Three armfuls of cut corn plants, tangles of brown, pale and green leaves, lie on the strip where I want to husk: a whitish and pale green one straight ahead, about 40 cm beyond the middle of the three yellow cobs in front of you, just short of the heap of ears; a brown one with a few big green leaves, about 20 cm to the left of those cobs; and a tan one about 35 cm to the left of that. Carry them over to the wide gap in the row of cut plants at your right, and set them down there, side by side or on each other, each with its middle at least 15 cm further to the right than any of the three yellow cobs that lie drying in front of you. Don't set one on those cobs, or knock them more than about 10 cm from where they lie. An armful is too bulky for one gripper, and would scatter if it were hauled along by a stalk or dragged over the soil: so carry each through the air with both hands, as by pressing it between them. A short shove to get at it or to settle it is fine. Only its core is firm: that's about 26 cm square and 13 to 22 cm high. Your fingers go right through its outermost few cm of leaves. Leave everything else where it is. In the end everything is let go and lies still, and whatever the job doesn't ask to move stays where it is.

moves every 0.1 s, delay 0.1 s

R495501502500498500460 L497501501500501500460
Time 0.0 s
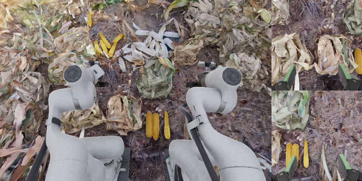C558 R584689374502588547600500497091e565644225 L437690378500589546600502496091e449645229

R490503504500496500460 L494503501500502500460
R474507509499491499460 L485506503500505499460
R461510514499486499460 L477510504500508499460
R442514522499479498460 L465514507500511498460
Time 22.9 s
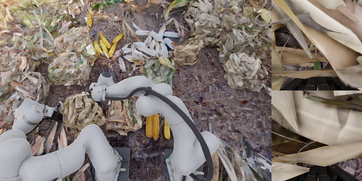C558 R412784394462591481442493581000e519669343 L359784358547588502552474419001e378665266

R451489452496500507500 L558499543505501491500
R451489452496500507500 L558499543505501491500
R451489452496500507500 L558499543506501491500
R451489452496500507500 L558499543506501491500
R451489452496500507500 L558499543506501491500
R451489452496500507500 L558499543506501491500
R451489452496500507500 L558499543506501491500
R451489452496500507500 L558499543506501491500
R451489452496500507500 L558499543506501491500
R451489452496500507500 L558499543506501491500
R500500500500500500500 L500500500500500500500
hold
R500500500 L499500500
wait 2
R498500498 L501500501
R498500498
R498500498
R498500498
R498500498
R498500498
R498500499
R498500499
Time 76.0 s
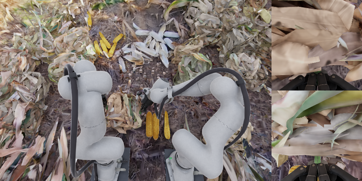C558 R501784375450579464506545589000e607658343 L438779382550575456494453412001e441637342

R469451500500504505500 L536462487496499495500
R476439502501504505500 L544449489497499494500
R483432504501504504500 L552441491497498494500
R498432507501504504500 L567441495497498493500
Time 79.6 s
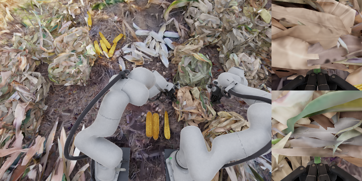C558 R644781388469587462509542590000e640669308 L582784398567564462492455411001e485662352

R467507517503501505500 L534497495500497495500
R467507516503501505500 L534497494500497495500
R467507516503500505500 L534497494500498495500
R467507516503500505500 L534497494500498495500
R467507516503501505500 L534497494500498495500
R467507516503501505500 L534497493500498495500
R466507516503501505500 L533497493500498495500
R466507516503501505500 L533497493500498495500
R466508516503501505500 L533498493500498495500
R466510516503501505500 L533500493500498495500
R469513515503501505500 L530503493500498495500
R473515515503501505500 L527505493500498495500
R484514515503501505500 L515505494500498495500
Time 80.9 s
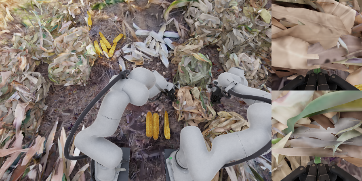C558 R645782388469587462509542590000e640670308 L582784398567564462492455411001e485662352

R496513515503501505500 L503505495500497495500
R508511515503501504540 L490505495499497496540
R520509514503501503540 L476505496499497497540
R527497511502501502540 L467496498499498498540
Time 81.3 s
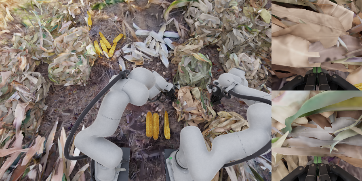C558 R647784389467587463508541591013e641672308 L582784398569562462492455411013e484662353

R532486510501501501540 L462484499499498498540
R526461512501501501540 L467458500499498498540
R519441515501501501540 L473437500500499499540
R511433516501501500540 L480431498500499500540
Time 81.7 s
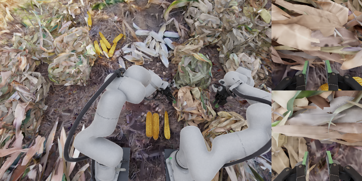C558 R655777389465586464508541591053e641672309 L574776401571560463491455411048e480657351

R508431514501500499538e491480502 L482433496500499502540
R506446510501500498528e493485501 L484452493499499503534
R504462507501500499518 L484470491498499503525
R502481504501501499508 L486489491498499503516
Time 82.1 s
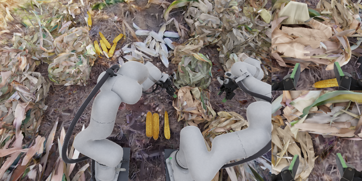C558 R657759393466587464507540591091e639668310 L573756403572559464490457410084e476647346

R501492502 L487501491497499503507
R500497502 L489506492497499503500
R500497502 L490506493498499503500
R500497502 L491505495498499503500
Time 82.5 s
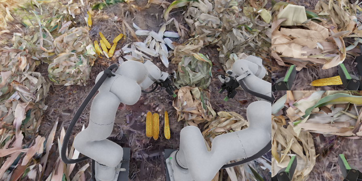C558 R658757393466587464507541591091e639667310 L572755402571560463490457410091e475645344

R500497502 L492505495498499502500
R500498502 L493504496
R500499502 L495502497
L499500498
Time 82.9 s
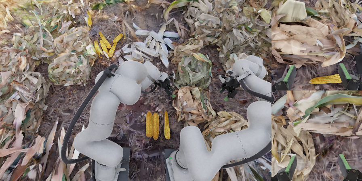C558 R658757393466587465507540591091e639667309 L569757401571560463492455411091e474644344

L501499498
L502499499
L502500499
L502500501
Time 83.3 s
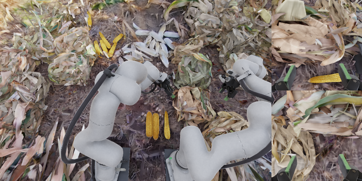C558 R658756393466587465508540591091e639667309 L569757400570561463492455411091e475644343

hold
L501500502
hold
hold
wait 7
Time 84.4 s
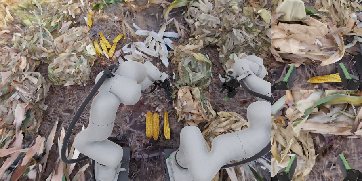C558 R658756393466587465508540591091e639667309 L569757401570561463492455411091e475644343

hold
hold
hold
hold
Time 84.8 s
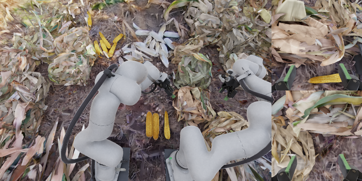C558 R658756393466587465508540591091e639667309 L569756401570560463492455411091e475644343

hold
hold
hold
hold
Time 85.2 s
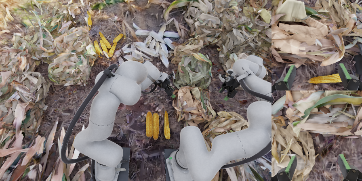C558 R658756393466587465508540591091e639667309 L569756401571560463492455411091e475644343

hold
hold
hold
hold
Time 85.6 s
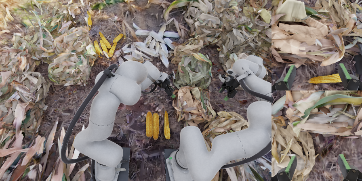C558 R658757393466587465508540591091e639667309 L569756401571560463492455411091e475644343

done
